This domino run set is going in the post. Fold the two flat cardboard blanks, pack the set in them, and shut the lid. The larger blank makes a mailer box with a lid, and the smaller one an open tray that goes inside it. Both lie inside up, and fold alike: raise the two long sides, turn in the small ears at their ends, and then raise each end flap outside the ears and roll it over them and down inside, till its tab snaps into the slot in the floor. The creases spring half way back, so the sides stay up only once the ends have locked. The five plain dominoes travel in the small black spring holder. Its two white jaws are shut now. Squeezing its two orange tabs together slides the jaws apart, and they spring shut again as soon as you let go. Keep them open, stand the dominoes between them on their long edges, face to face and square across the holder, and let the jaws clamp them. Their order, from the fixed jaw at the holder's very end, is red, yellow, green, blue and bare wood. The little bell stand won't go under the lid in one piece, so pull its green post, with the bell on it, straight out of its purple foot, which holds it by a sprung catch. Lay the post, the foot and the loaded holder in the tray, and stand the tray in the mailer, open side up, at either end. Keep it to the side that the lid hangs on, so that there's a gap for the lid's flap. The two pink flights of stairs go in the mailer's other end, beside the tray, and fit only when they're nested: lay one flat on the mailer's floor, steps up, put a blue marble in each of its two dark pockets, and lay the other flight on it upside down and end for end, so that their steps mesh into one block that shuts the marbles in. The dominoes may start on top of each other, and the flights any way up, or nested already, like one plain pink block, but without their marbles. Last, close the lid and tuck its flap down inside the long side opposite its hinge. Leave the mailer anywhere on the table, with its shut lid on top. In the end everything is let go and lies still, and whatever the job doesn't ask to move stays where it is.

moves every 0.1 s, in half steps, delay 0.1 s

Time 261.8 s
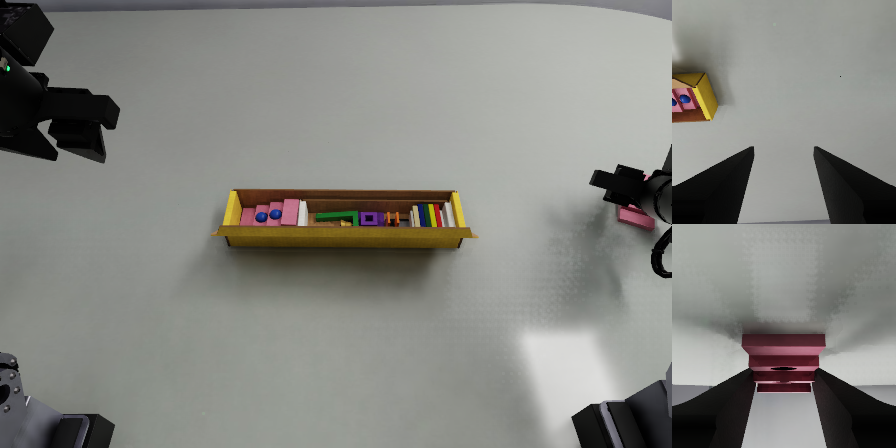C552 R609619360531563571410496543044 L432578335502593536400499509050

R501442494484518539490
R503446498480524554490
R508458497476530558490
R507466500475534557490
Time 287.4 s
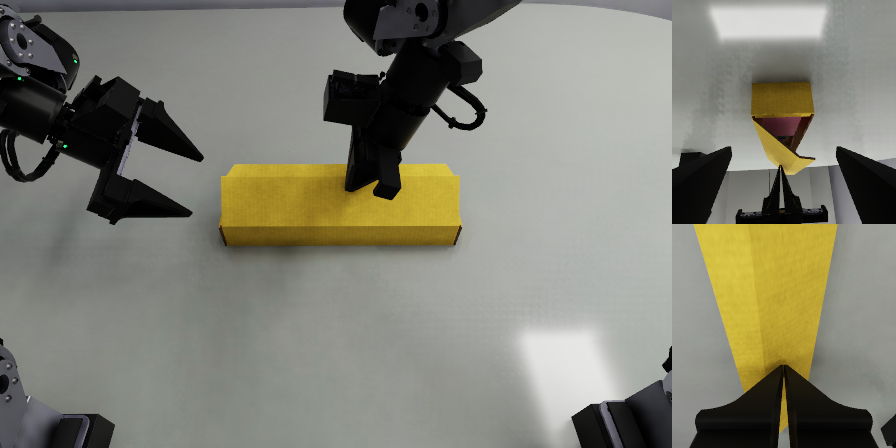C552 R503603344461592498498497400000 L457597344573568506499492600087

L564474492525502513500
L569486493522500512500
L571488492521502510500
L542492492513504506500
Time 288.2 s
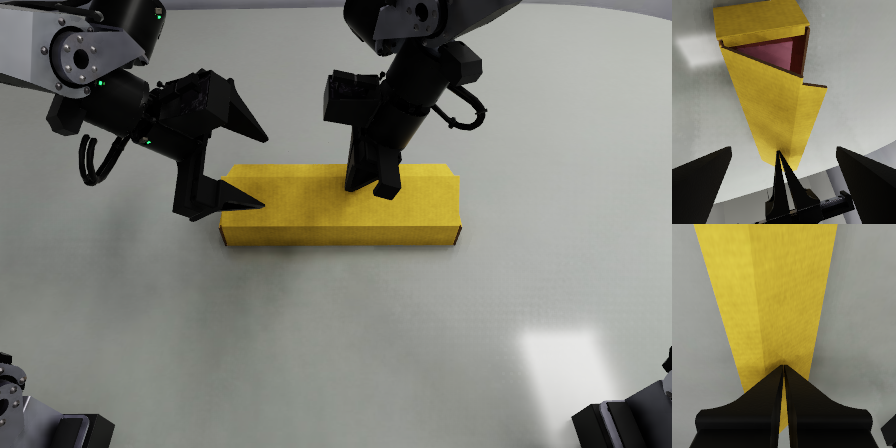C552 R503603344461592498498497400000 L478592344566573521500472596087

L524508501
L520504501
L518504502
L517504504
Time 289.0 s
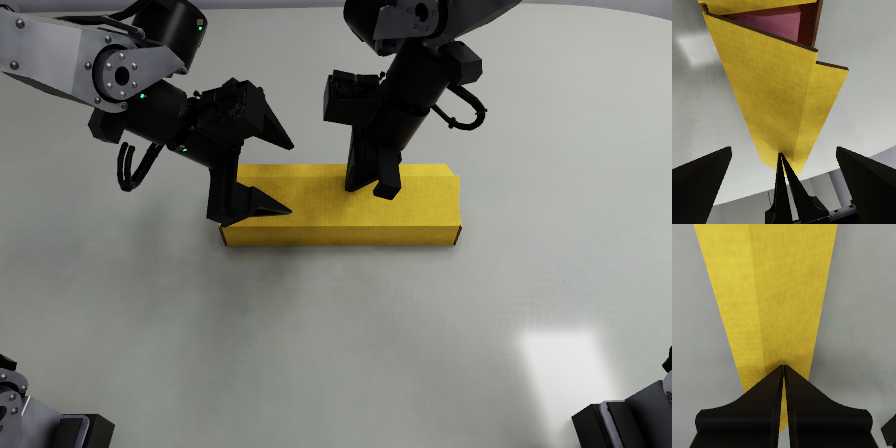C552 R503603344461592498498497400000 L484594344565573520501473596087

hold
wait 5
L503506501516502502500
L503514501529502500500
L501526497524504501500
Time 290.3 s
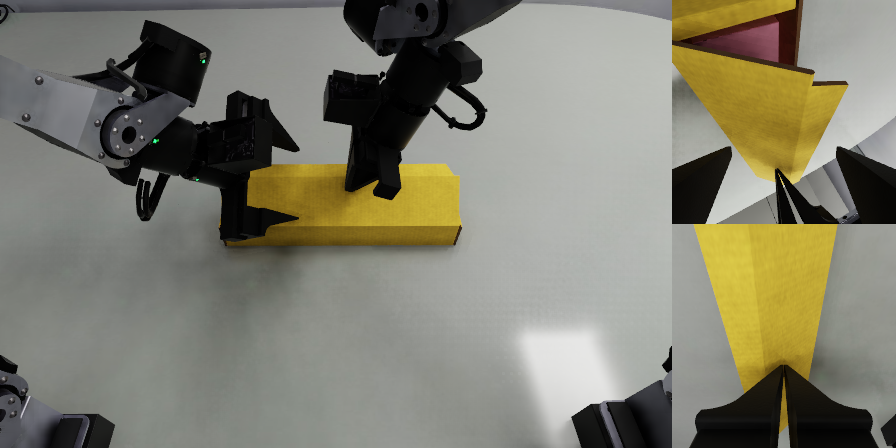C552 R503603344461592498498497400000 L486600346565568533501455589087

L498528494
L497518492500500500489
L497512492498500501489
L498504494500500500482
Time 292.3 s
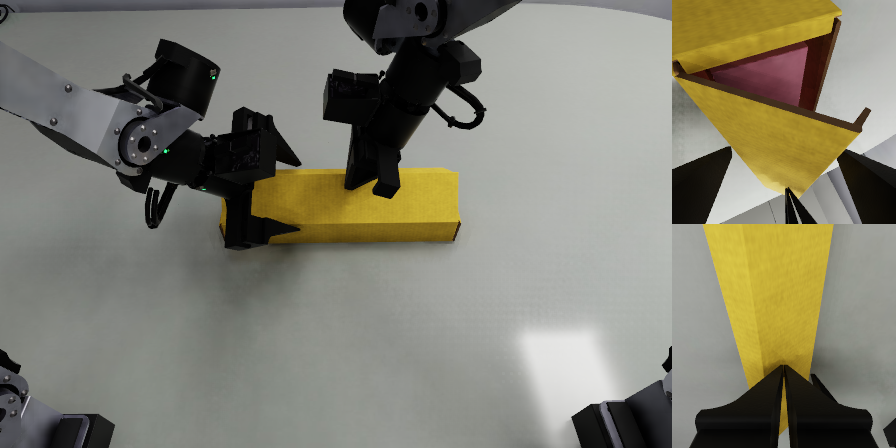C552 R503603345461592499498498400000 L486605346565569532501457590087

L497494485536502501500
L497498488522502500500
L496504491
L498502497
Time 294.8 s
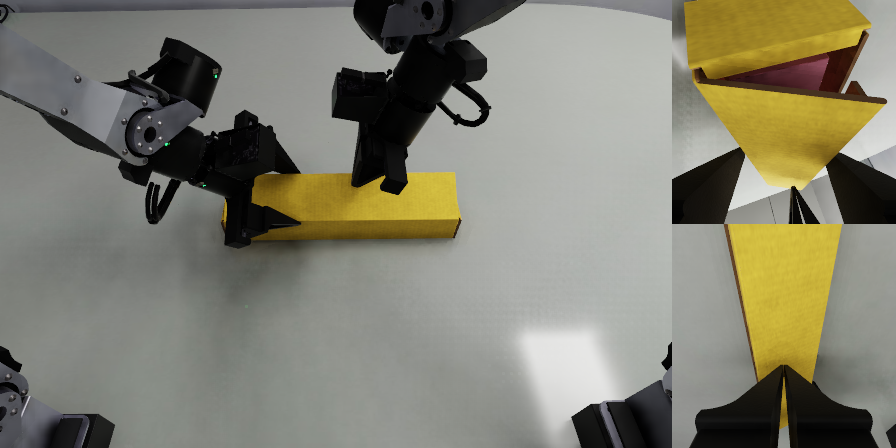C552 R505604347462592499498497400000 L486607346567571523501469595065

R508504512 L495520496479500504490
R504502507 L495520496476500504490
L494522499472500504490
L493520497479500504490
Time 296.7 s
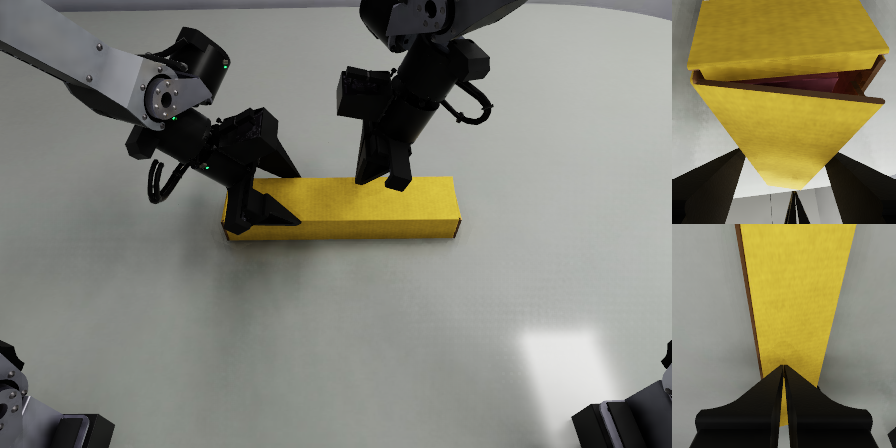C552 R506605349461592498498497400000 L486608346567574508501488599064

R504524502 L494516494
R503520501 L497508495499500503514
R500518500 L500500496500500500500
R502522499 L501486494
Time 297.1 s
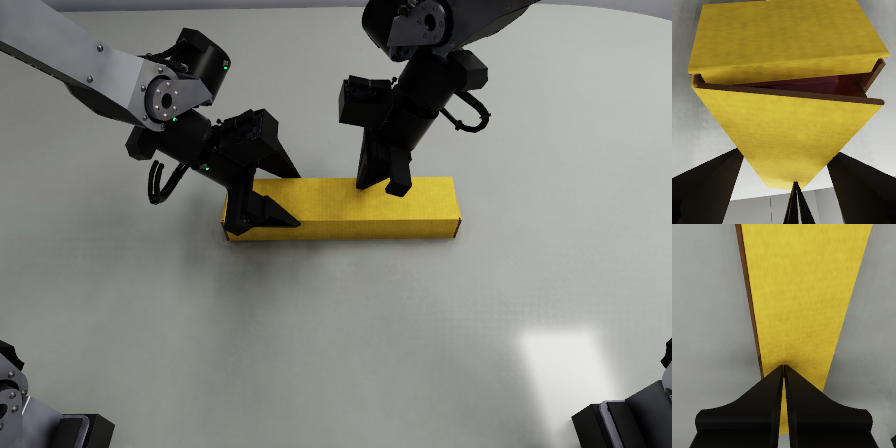C552 R507608350461592499498498400000 L486608346566574509501488599071

R502524499 L502476499500500500491
R502518496 L500470500500500500490
R502512496 L501468502502502499495
R502496496 L479458501500500500507
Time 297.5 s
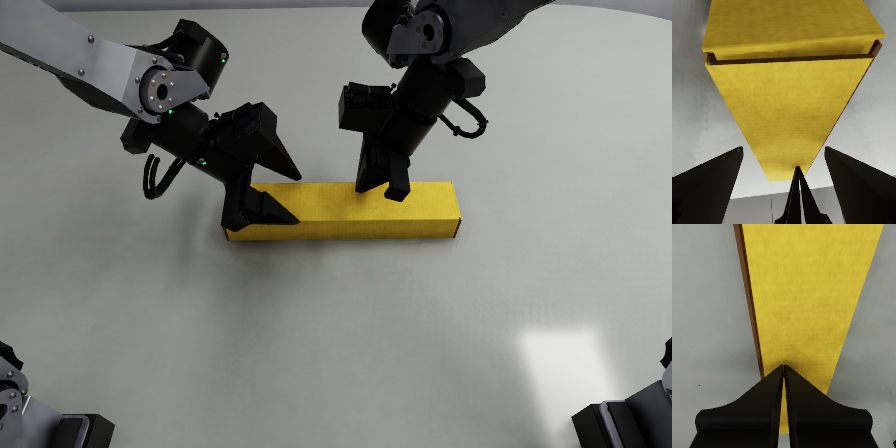C552 R506610350461592499498498400000 L486605346566575508501488599068

R502484496 L459448503500500500508
R501478497 L459452507
R517460501 L457446507
R535438503 L444436503
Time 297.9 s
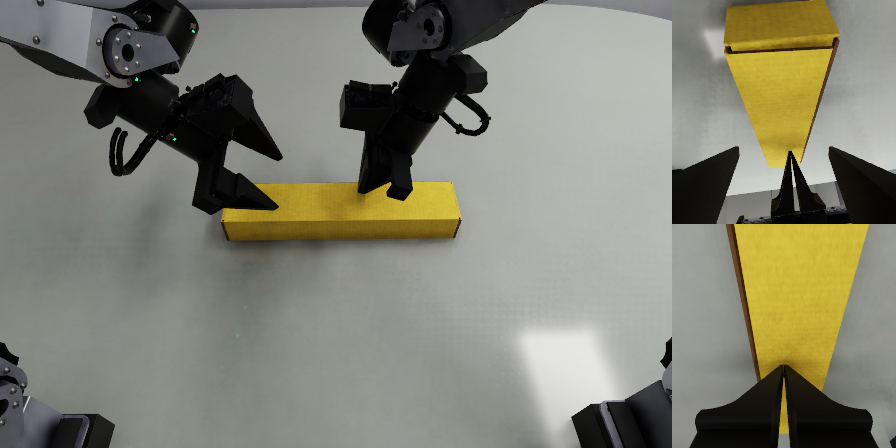C552 R508608348462592497498496400000 L479597345565575508502488599075

R537442505 L461454506
R527458504 L487478506
R519472500 L502496499
R516480499
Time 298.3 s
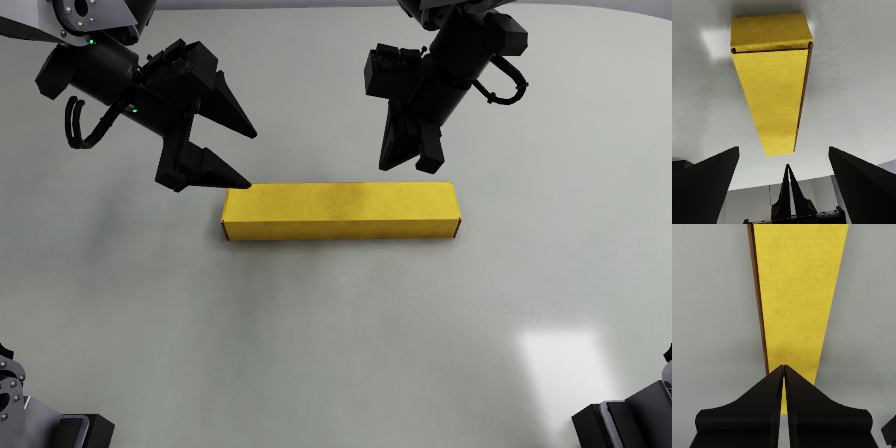C552 R514599349462592498498497400000 L473590347566575510501486599075

R513484501 L501500497
R508482502 L500500496
R508484502
R510486501
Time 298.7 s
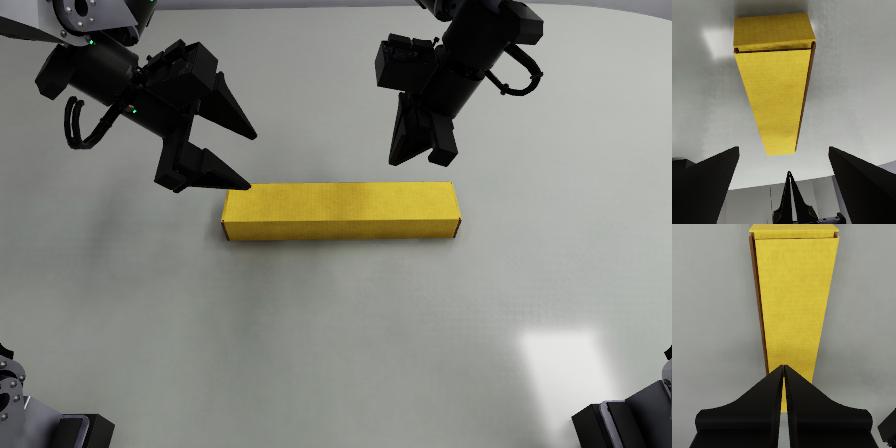C552 R517597349462592498498496400000 L473590346566575509501487599075

R510486501
R507488500
R503492501
R500496500
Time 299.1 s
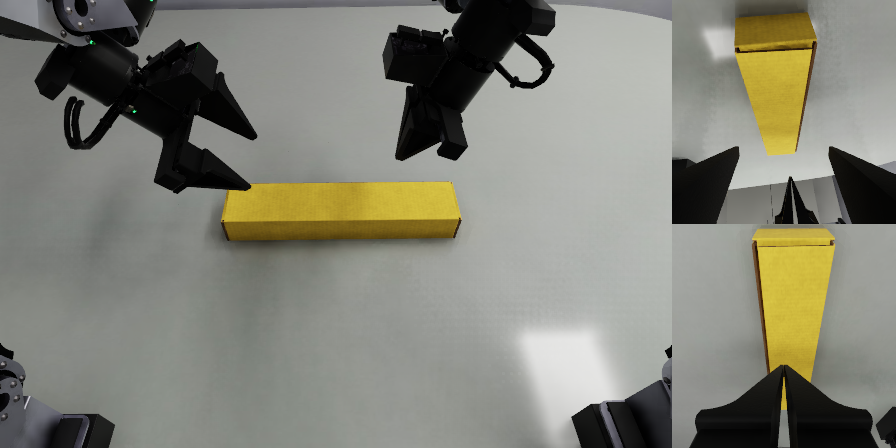C552 R518595349462592498498497400000 L473590346566575509501487599075

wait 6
R536480496498530497520 L472484494488474508505
R574462493496558493520 L445468488478448517505
R593454490498570494533 L432458487478436521500
R592462488498570494522 L431462485480434520500
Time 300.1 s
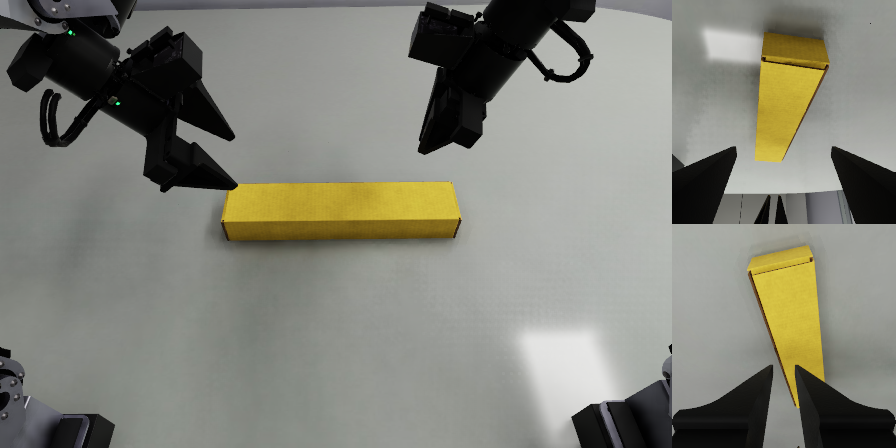C552 R527589349464593506472496404023 L467587344557581513479499598079

R593472485498570494531 L431468485483434518500
R593476485498572494521 L431472485486434516500
R593480485500572496531 L431476485488432515500
R591484486501572497522 L431478485490430514500
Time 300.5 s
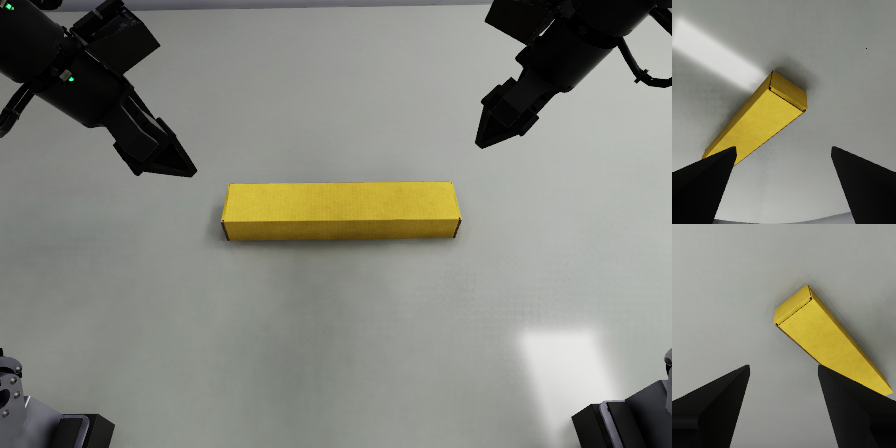C552 R545583347475594522428496431063 L453581340537589525435506576079

R593490485502574499511 L431482485493430512500
R593494485503574501500 L433486484496430512500
R593502485504574500500 L433494484499430510500
R594506487504572500500 L433500481501430509500
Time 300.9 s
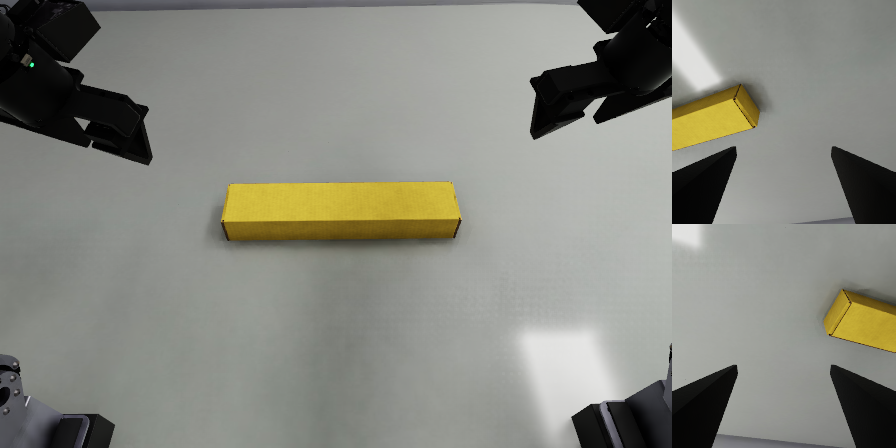C552 R564580345489594533403497477079 L440578337514593534406502533079

R556506490503542501500 L458502487500458507500
R519504497502514499500 L487502494499490503500
hold
hold
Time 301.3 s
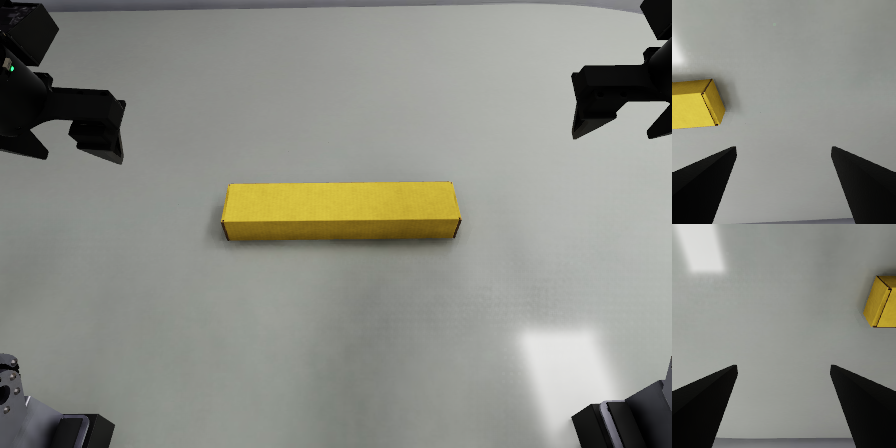C552 R573581344498594535400497502079 L433578335503593536401499510079

hold
hold
hold
hold
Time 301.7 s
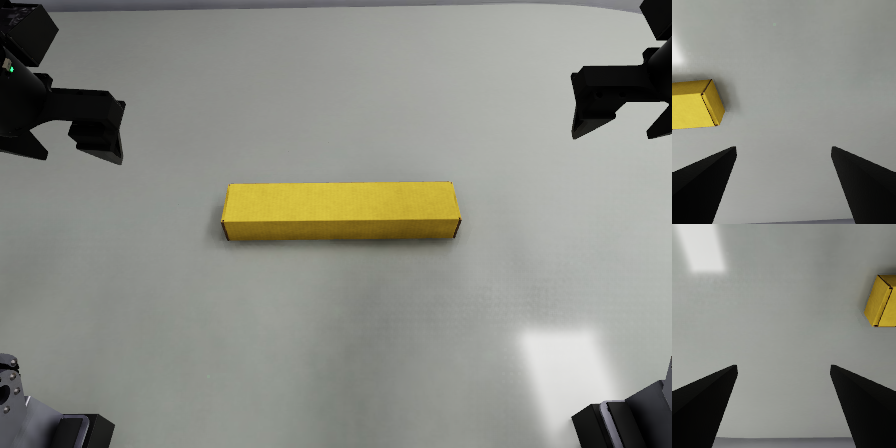C552 R574581344498593535400497503079 L433578335503593536401499510079

hold
hold
hold
hold
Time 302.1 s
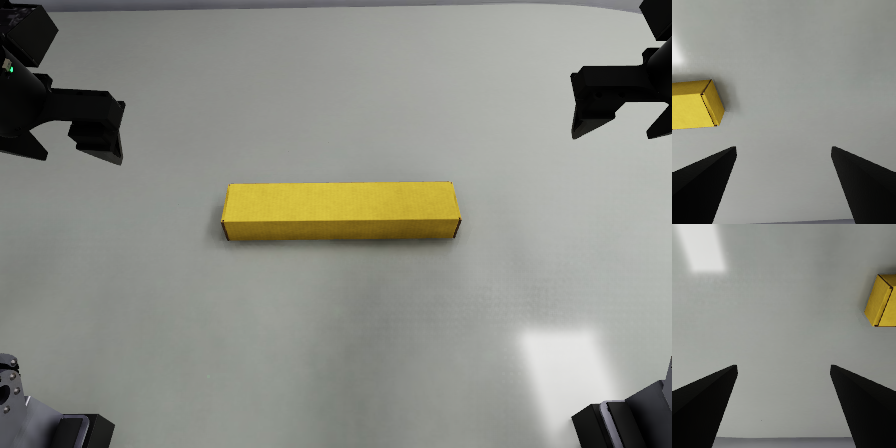C552 R574581344498593536400497503079 L433578335503593536401499510079

hold
hold
hold
hold
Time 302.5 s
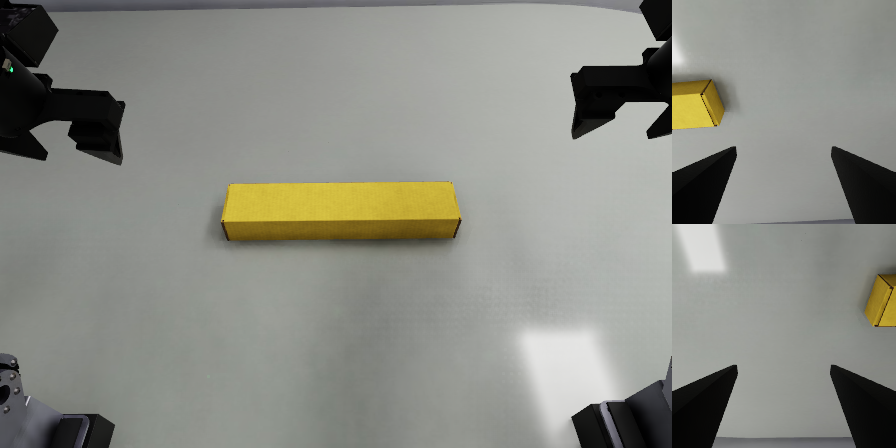C552 R574581344498593536400497503079 L433578335503593536401499510079

hold
hold
hold
hold
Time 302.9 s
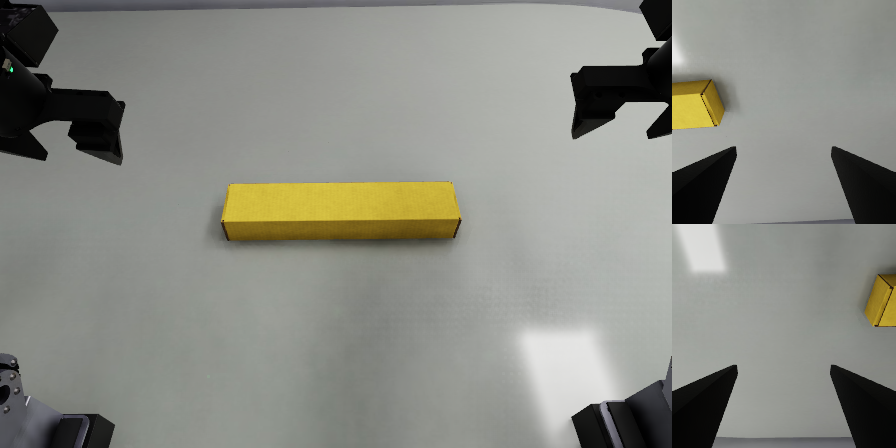C552 R574581344498593536400497503079 L433578335503593536401499510079

done
